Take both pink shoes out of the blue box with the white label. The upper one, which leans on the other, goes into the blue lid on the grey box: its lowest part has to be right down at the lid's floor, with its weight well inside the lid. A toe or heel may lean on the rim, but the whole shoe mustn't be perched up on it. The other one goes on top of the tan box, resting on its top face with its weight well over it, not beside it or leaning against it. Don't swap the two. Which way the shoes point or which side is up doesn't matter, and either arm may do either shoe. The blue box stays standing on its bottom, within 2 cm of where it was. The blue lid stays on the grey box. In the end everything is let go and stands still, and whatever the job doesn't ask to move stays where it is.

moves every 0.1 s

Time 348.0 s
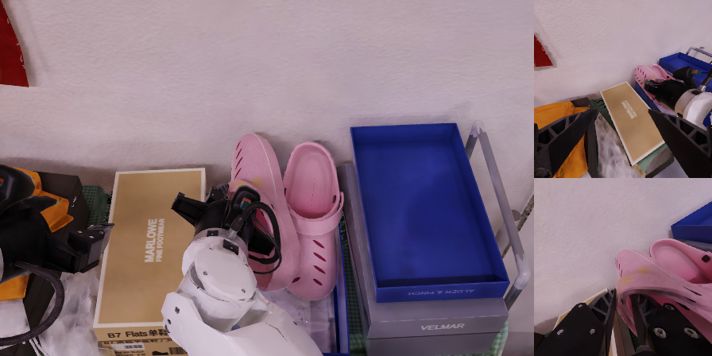C552 R491684385506541591587542476016e538662266 L449652351535562571590499456088e405610230

R500500500500500500483
R500500500500500500486
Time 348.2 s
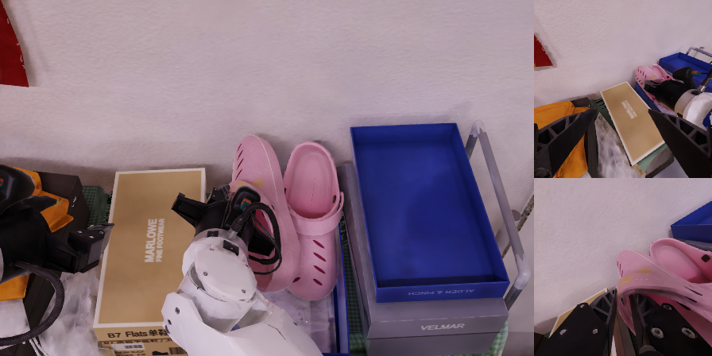C552 R491684385506541591587542476015e538662266 L449652351535562571590499456088e405610230

R500499500500500500486
R500499500500500500487
R500490499
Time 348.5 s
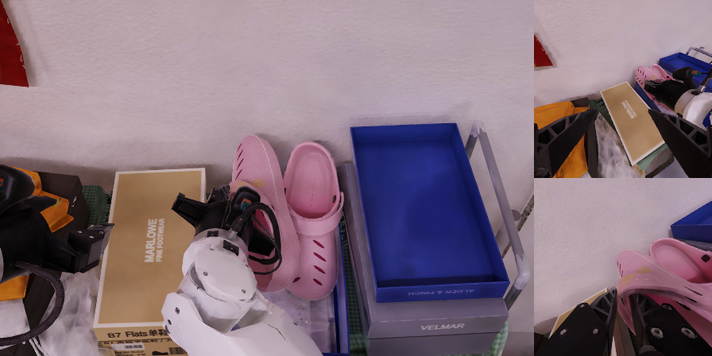C552 R491684385506541591588542475015e538662266 L449652351535562571590499456088e405610230

R500482498500500501490
R501468498500500503490
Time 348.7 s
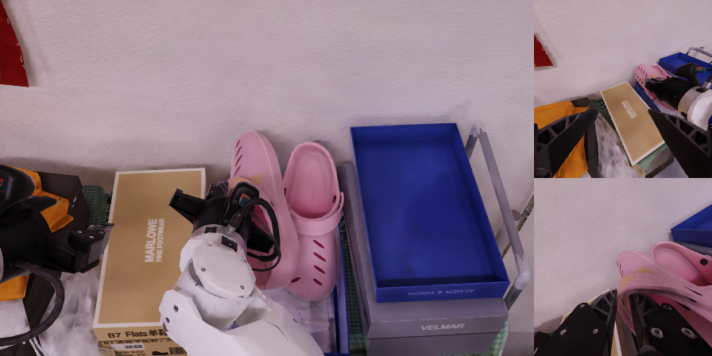C552 R491681384506541591587542476015e538661266 L449652351535562571590499456088e405610230

R504462498499501504490
R509455499499501506490
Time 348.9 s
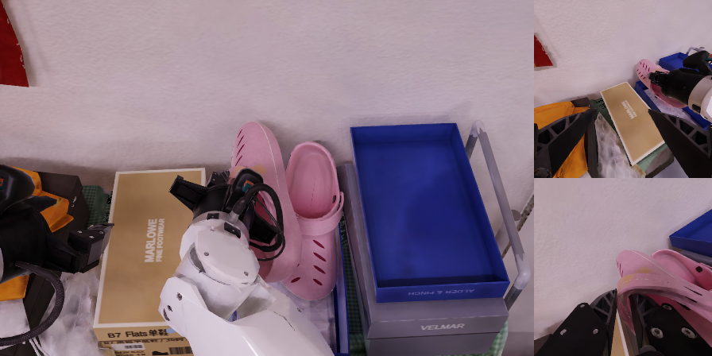C552 R492672383505543590586545474015e540659267 L449652351535562571590499456088e405610230

R513455499498501507490
R519456500498502509490
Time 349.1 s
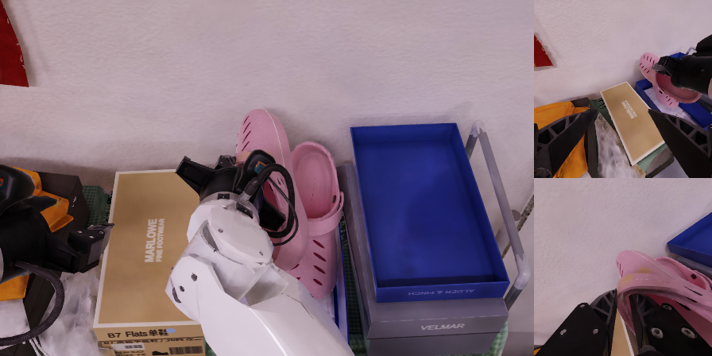C552 R495664383503545589583549472015e542657269 L449652351535562571590499456088e405610230

R521457500498502510490e518486509
R518468500499502508490e516487507
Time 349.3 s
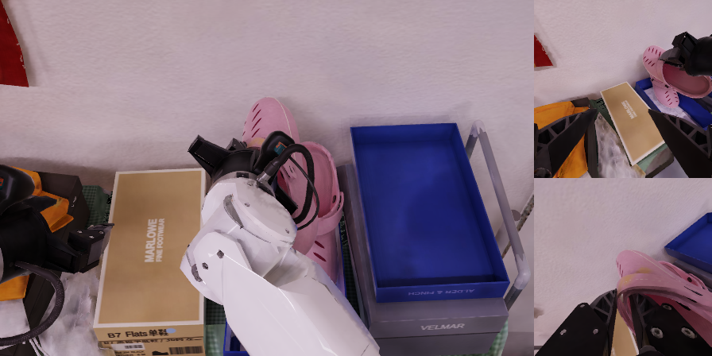C552 R498656383501547588579554470015e545654270 L449652351535562571590499456088e405610230

R515475501500502504490
R506488500
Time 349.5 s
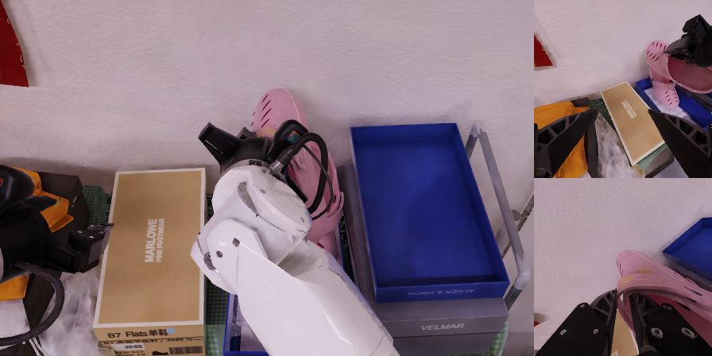C552 R500654382501547588577555469015e547653271 L449652351535562571590499456088e405610230

R503493501
R501499500
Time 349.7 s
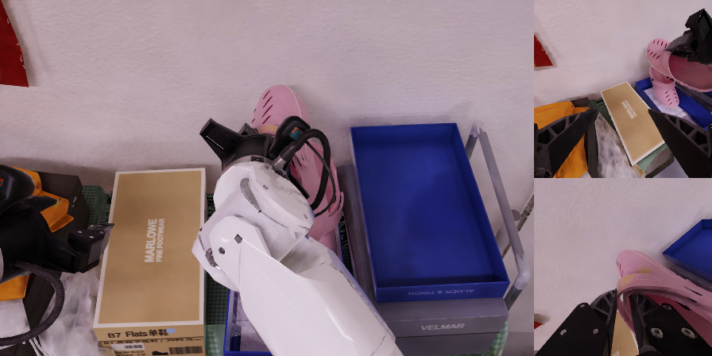C552 R501652383501547588577556469015e547653271 L449652351535562571590499456088e405610230

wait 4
R511500501499501504490
R520500502498501508490
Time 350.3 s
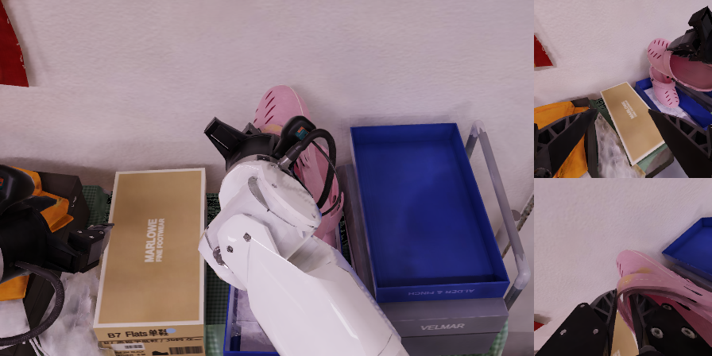C552 R503652383499548588575559468014e549653271 L449652351535562571590499456088e405610230

R532500503497503511490
R536500503497504513490
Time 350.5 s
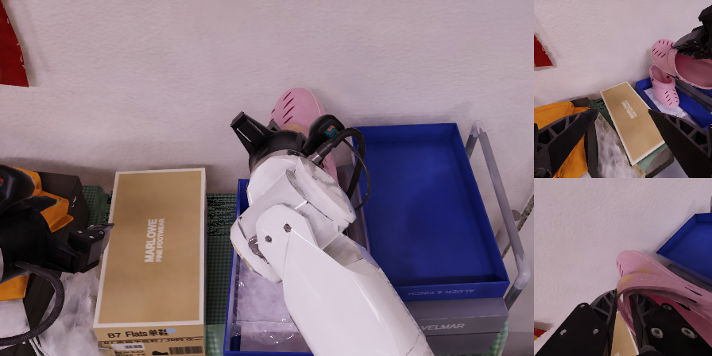C552 R507652383498550587571562466014e552655271 L449652351535562571590499456088e405610230

R531499503497503511490
R532500503497503512490 L508503504501499500500
